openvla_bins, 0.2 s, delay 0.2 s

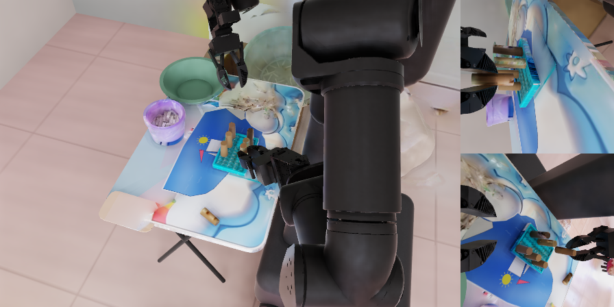R 15 -198 1166, 26 96 11, -93 28 -22, 34. L 42 1 1023, -46 -23 86, -84 43 -33, 18. Camera 892, 0 -62 -79

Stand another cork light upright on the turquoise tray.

128 128 128 128 128 128 90 127 129 131 128 128 128 0
